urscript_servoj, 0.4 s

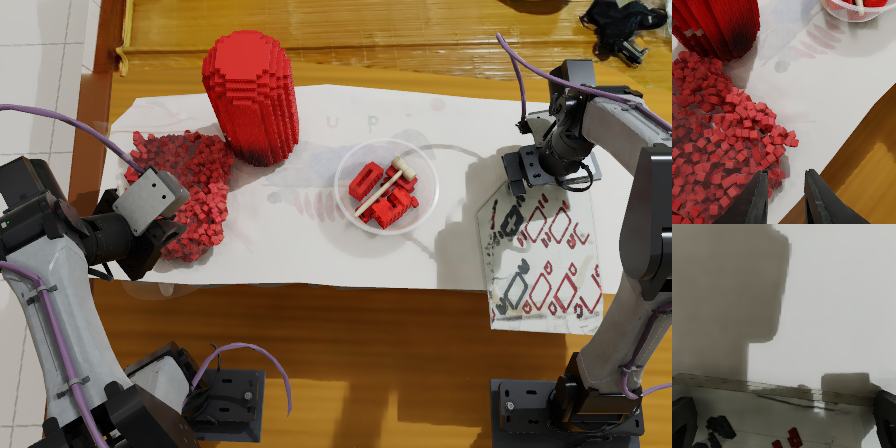R joints 2 116 74 -48 0 -11, 357 -262 13, 0 0 -100, 22 -98 0, 89. L joints 33 63 50 -69 39 77, 210 287 173, 44 -47 -77, -72 -69 1, 19. Camera -47 50 933, 33 2 -94, 4 -100 -1
servoj([0.0322, 2.0245, 1.2842, -0.8291, -0.0004, -0.1880]) # right
rq_move(3) # right
servoj([0.5834, 1.1043, 0.8708, -1.2012, 0.6819, 1.3369]) # left
rq_move(202) # left

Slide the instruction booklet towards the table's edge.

servoj([-0.0393, 1.9492, 1.4387, -1.1137, -0.0336, -0.0849]) # right
rq_move(2) # right
